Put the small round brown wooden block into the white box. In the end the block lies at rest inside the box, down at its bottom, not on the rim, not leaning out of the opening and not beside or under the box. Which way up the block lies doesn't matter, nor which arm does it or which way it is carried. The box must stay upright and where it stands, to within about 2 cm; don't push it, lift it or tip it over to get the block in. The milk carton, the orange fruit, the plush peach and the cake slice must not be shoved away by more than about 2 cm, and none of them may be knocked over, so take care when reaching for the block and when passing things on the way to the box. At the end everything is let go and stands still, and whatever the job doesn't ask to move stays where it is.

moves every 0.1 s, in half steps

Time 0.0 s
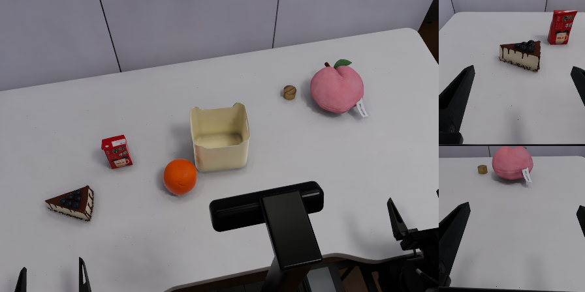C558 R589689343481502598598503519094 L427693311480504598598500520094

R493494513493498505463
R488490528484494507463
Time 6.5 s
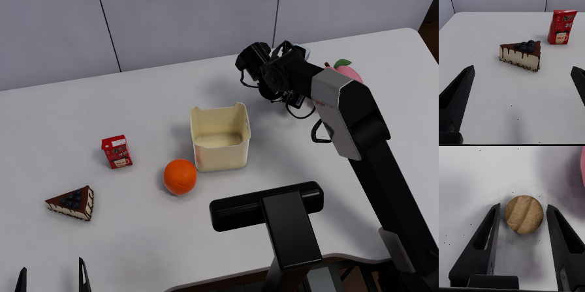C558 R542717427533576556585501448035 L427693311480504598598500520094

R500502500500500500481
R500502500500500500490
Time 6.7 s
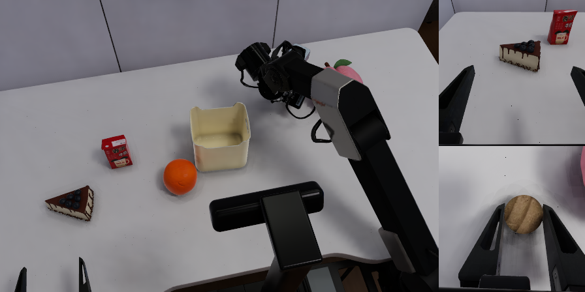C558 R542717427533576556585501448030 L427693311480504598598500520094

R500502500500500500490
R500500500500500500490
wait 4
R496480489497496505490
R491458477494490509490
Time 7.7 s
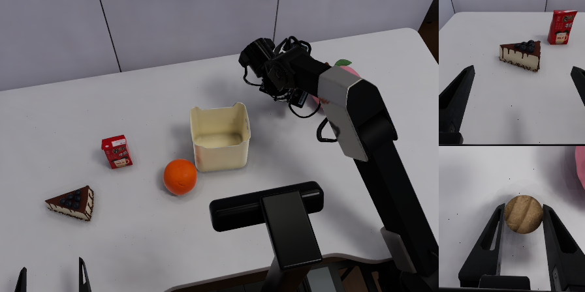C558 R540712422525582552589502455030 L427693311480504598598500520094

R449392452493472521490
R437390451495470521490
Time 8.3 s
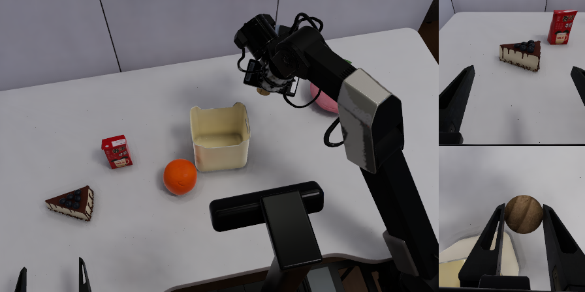C558 R522690408492587549597518483030 L427693311480504598598500520094

R448456466503478515490
R447462463503478515490
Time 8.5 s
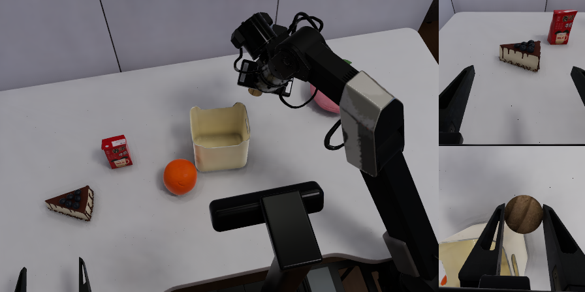C558 R517687405485586548597522490030 L427693311480504598598500520094

R440466458503476515490
R445468461503476515490
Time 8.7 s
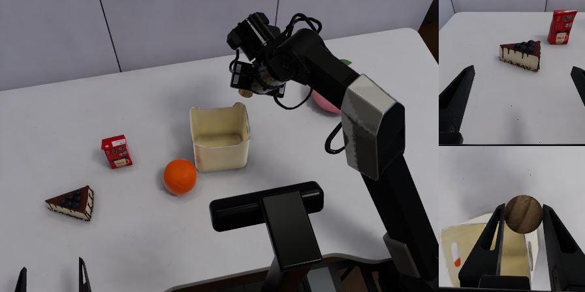C558 R511684401477585547596528498030 L427693311480504598598500520094

R444480457499476512490
R447492455496476507490
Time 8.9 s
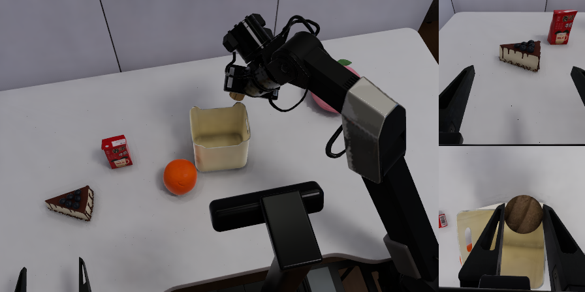C558 R506683397470585544595531505030 L427693311480504598598500520094

R447500455497476505490
R463500471499484504490
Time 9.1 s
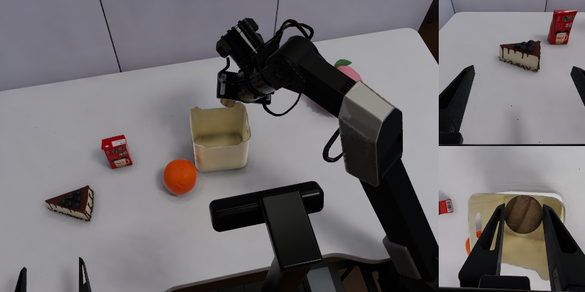C558 R502682394465584541594533512030 L427693311480504598598500520094

R476510478496488501490
R480518479494490501490
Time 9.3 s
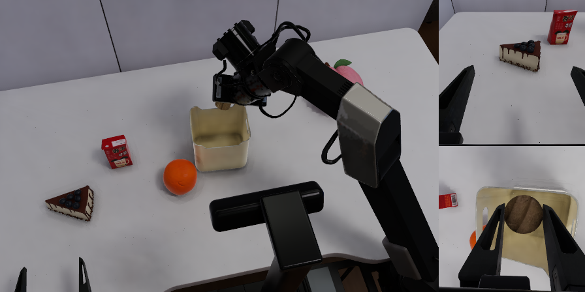C558 R500683392463584539593534514030 L427693311480504598598500520094

R482522481494490499490
R484518480494490499490
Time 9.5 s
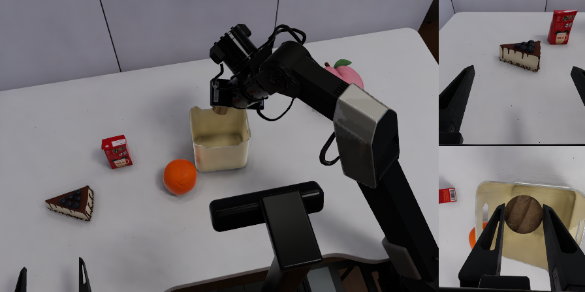C558 R498685390462585536593534517030 L427693311480504598598500520094

R486514482496492499490
R489512487496494499490
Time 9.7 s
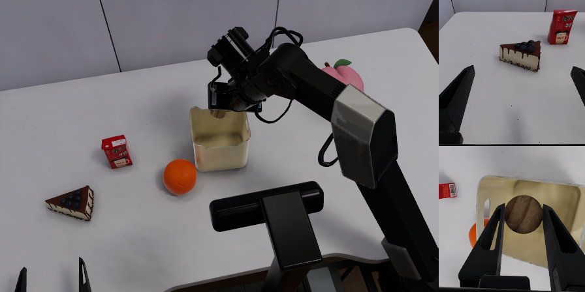C558 R497686389462586534592534518030 L427693311480504598598500520094

R489510487496494499490
R488510489496494499490
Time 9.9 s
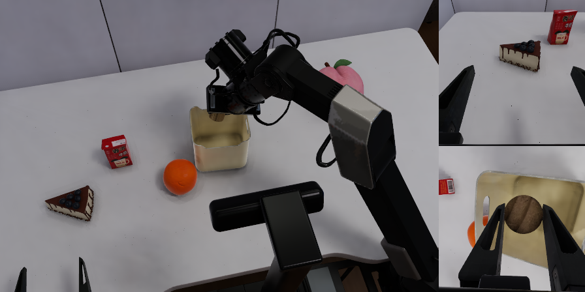C558 R497688388462587532592533519030 L427693311480504598598500520094

R489510487498494500490
R490506490
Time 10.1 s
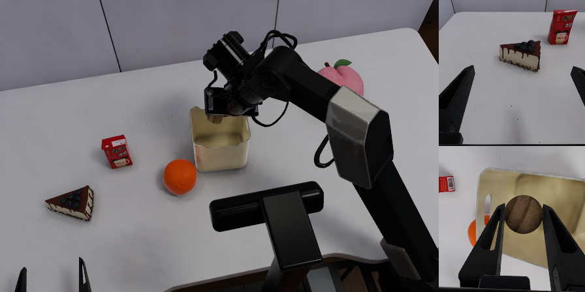C558 R495689388462587531592533520030 L427693311480504598598500520094

R494502492
R499498496
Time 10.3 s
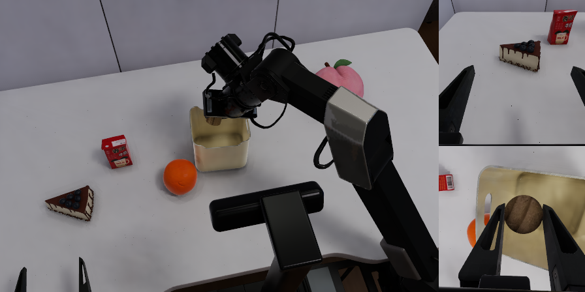C558 R495690387462587531592533520030 L427693311480504598598500520094

R498496498
R498494498
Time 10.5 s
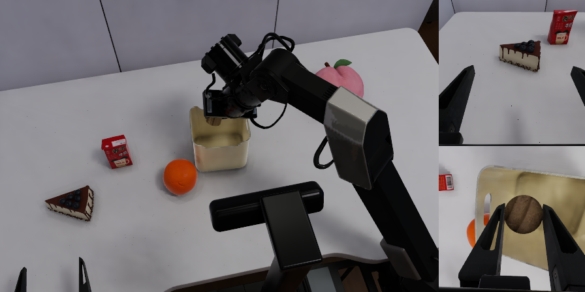C558 R495690387462587531592533520030 L427693311480504598598500520094

R498496498
R498496498
R498496498
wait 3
R494530501495498495490
R489560502492498490490
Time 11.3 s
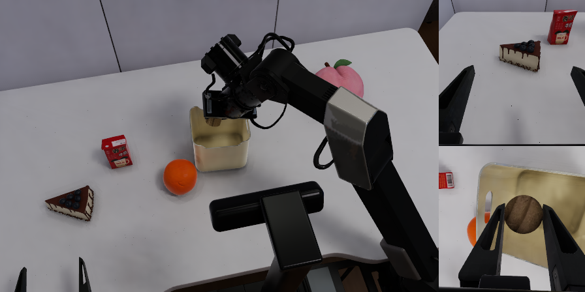C558 R495691387462588530592533521030 L427693311480504598598500520094

R489558504492500492490
R489566504490500490490
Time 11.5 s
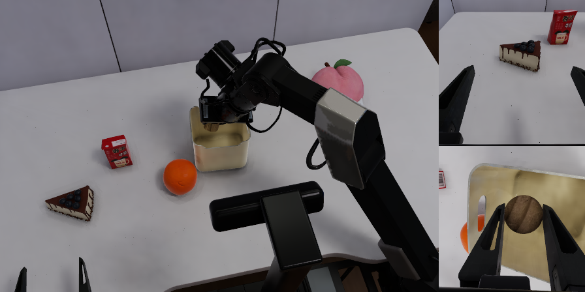C558 R494696387465589527593531521030 L427693311480504598598500520094

R488564506492500490490
R487564505494500490490
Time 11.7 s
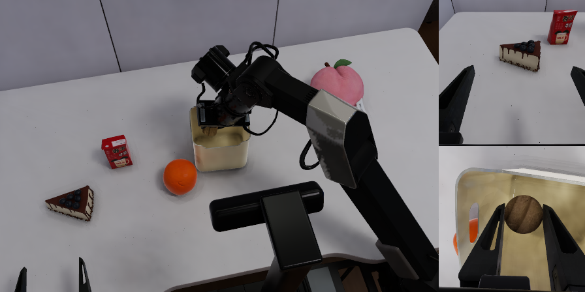C558 R493701387467591525594528520030 L427693311480504598598500520094

R491546502495502493490
R496538501
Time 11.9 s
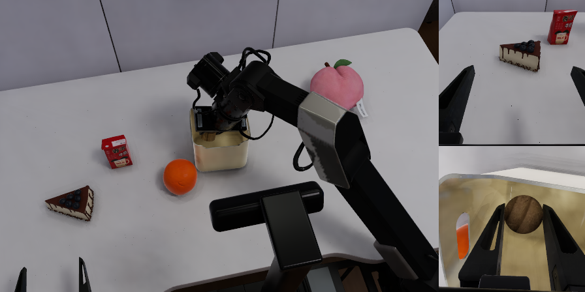C558 R491705387468592524594527520030 L427693311480504598598500520094

R498532502
R502528500
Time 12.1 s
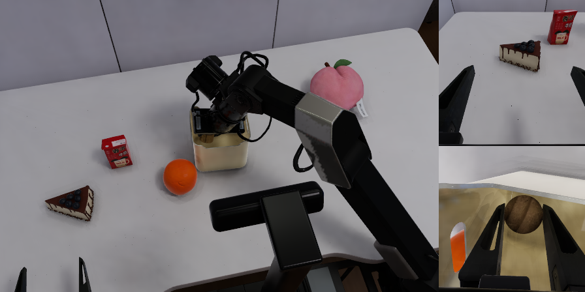C558 R491708387468592524594527520030 L427693311480504598598500520094

R504524499
R502518500
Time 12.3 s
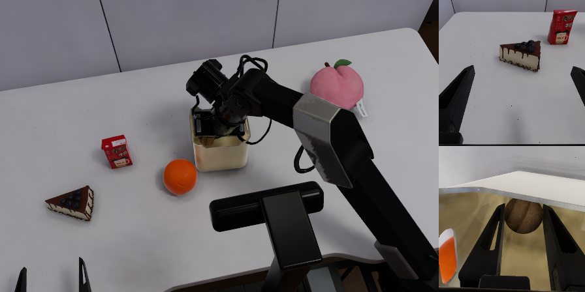C558 R491710387469592523594527520030 L427693311480504598598500520094

R502512500
R502512500
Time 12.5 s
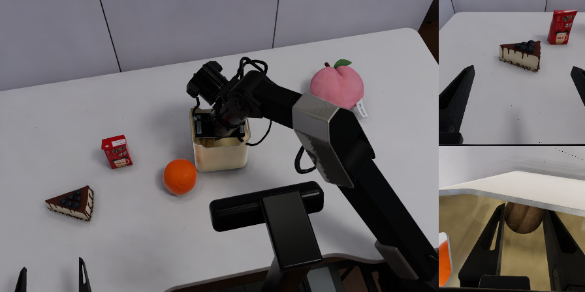C558 R491711387469592523594527520030 L427693311480504598598500520094

R500514500
R502516500
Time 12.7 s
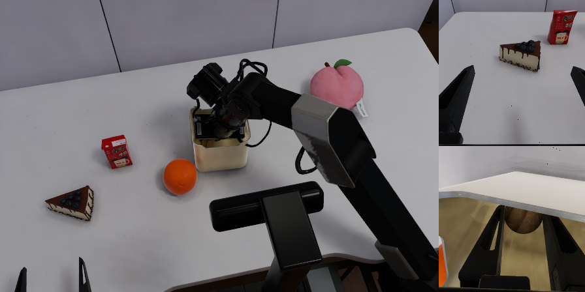C558 R491713387468592523594527520030 L427693311480504598598500520094

R502512500
R502506500
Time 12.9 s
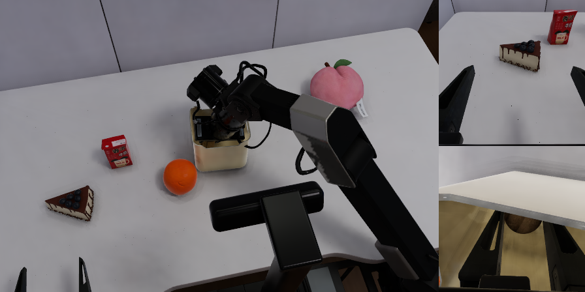C558 R491714387469592523594527520030 L427693311480504598598500520094

hold
hold
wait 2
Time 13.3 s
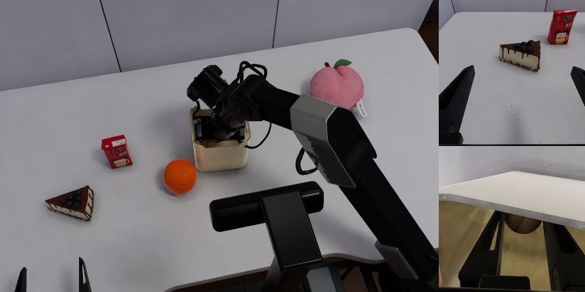C558 R491714387469592523594527519030 L427693311480504598598500520094

R500500500500500500514
R500500500500500500513
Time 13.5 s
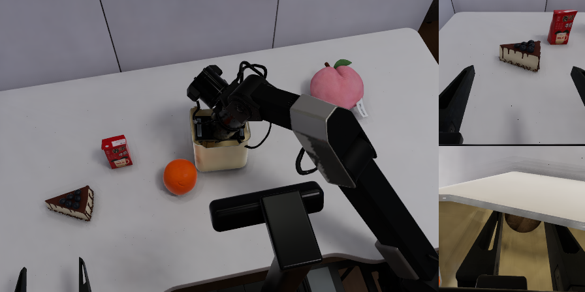C558 R491714387469592523594527519037 L427693311480504598598500520094

R500500500500500500509
hold
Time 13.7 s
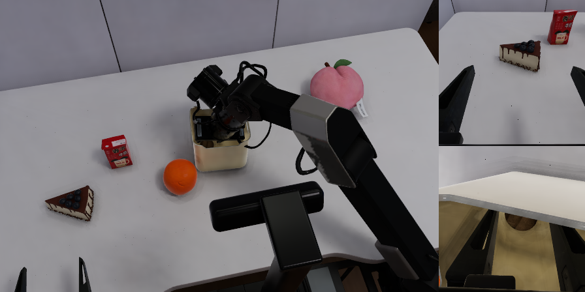C558 R491714387469592523594527519041 L427693311480504598598500520094

hold
hold
R500478500
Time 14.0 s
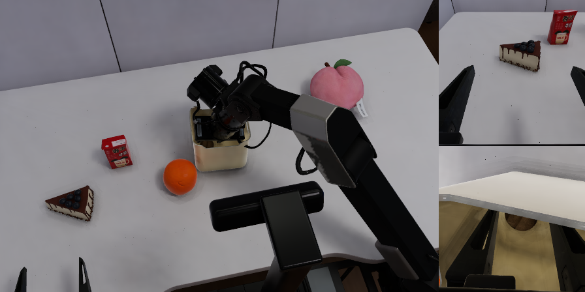C558 R492714387469592523594527519041 L427693311480504598598500520094

R500454500
R504424501503500505500
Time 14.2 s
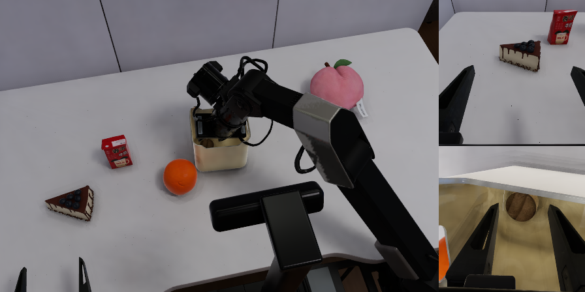C558 R492709386470592523595526519041 L427693311480504598598500520094

R508408500508500510500
R516394493511500513500
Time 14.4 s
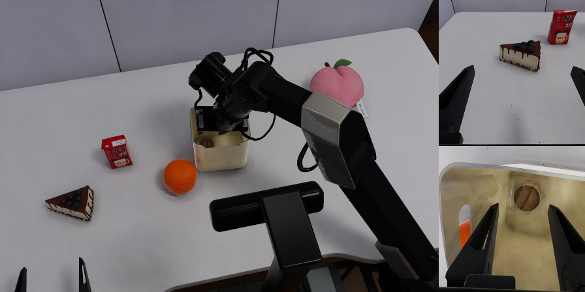C558 R493701386467591525594528520041 L427693311480504598598500520094

R521376490513498517500
R528368486514500520540
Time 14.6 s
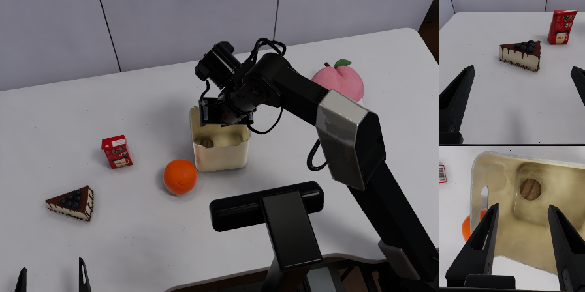C558 R495691385463589528592532521048 L427693311480504598598500520094

R533370481514500520540
R542394470513500515539
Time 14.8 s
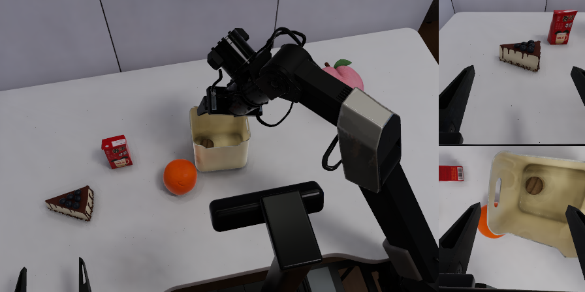C558 R497680383458585532590536523080 L427693311480504598598500520094

R547414465509500512520
R534448475506500508508
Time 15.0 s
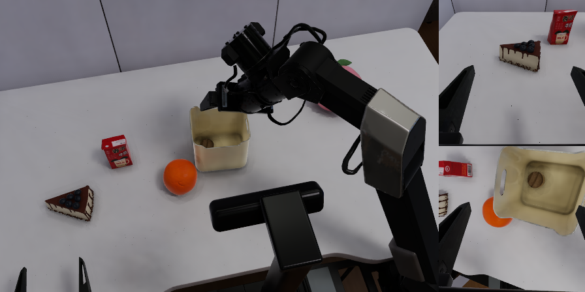C558 R501673380455583534589539524092 L427693311480504598598500520094

R517472489
R504490499
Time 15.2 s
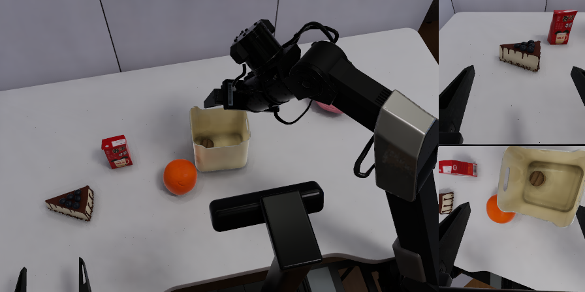C558 R502670379453581535588540525093 L427693311480504598598500520094

R502502500
hold
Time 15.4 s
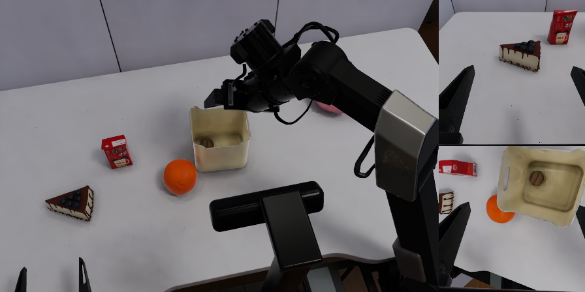C558 R502670379453581535588540525093 L427693311480504598598500520094

hold
hold
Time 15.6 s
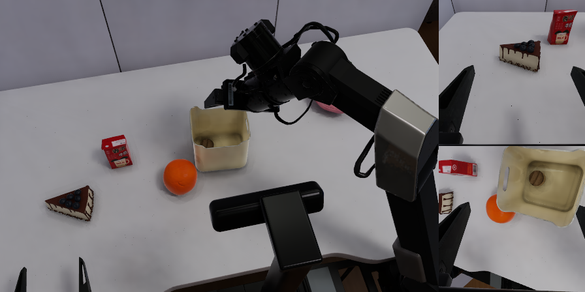C558 R502670379454581535588540524093 L427693311480504598598500520094

hold
hold
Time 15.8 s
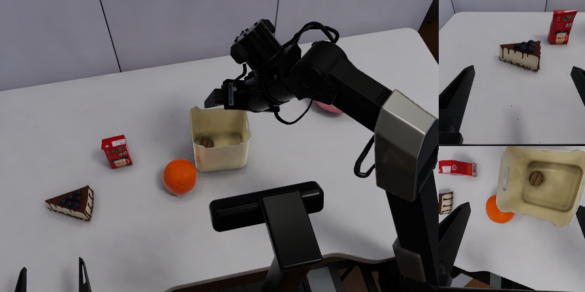C558 R502670379454581535588540524093 L427693311480504598598500520094

hold
hold
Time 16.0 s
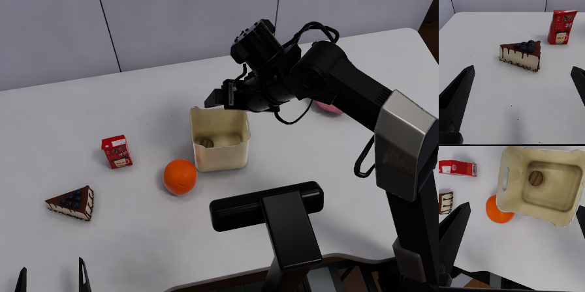C558 R502670379454581535588540524093 L427693311480504598598500520094

hold
hold
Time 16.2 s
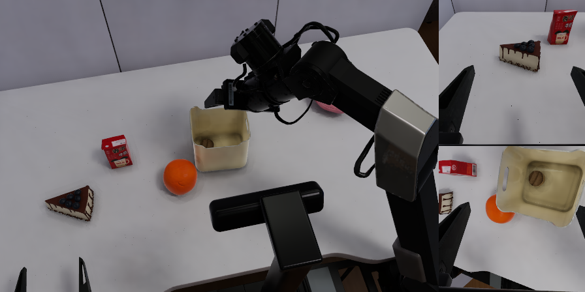C558 R502670379454581535588540524093 L427693311480504598598500520094

hold
hold
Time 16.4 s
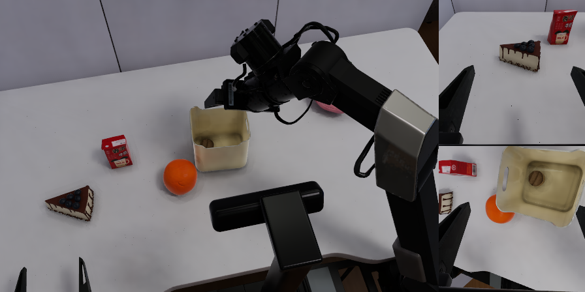C558 R502671379454581535588540524093 L427693311480504598598500520094

done
